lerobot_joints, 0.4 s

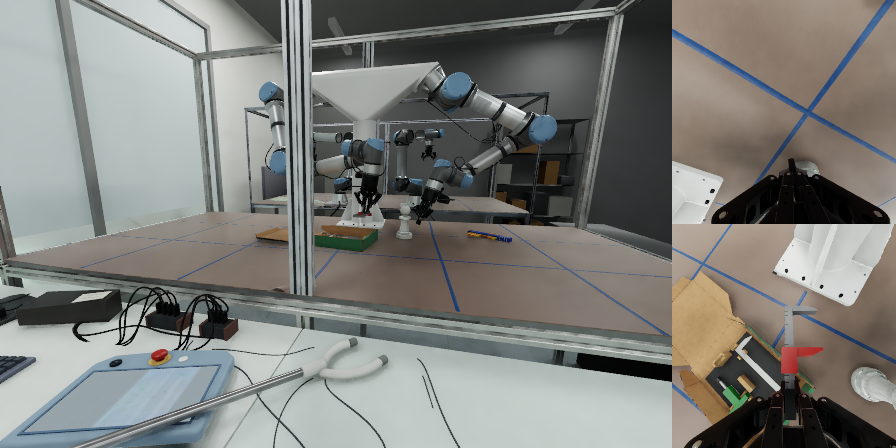R joints 24 -26 80 -111 108 -139, 361 74 139, -8 -13 -99, -50 86 -7, 16. L joints -6 -74 -117 -144 -83 155, 207 323 65, 19 -33 -92, 87 48 0, 0. Camera 1688 256 341, -95 -23 -20, -24 97 0
{"right_j1.pos": 23.6, "right_j2.pos": -25.9, "right_j3.pos": 80.3, "right_j4.pos": -110.8, "right_j5.pos": 107.9, "right_j6.pos": -138.9, "right_grip.pos": 18, "left_j1.pos": -6.0, "left_j2.pos": -74.4, "left_j3.pos": -117.5, "left_j4.pos": -144.4, "left_j5.pos": -83.5, "left_j6.pos": 155.5, "left_grip.pos": 0}

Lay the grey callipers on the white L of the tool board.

{"right_j1.pos": 24.1, "right_j2.pos": -23.0, "right_j3.pos": 73.0, "right_j4.pos": -111.0, "right_j5.pos": 106.0, "right_j6.pos": -157.5, "right_grip.pos": 0, "left_j1.pos": -6.0, "left_j2.pos": -74.4, "left_j3.pos": -117.5, "left_j4.pos": -144.4, "left_j5.pos": -83.5, "left_j6.pos": 155.5, "left_grip.pos": 0}
